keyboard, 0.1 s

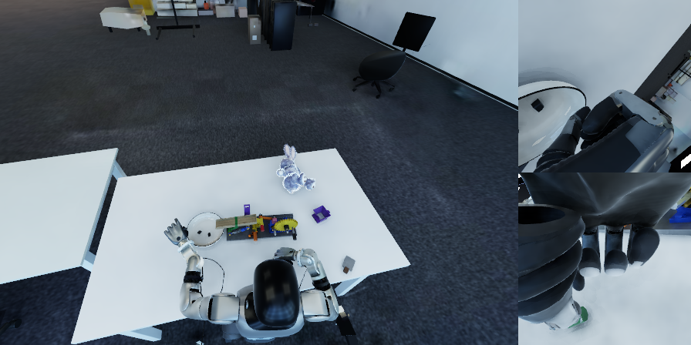R 94 978 309, -31 82 -49, 84 0 -54, 17, tips 7 -81 133, 6 -111 131, 13 -77 86, 27 -80 86, 39 -82 70. L -348 912 477, -12 61 79, -64 -65 40, 32, tips 7 71 135, 3 116 134, 10 78 86, 25 81 82, 38 84 71. Camera 1011, 1 75 66, 100 -2 0

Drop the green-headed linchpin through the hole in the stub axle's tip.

R> z2 L> f3 s1 z4
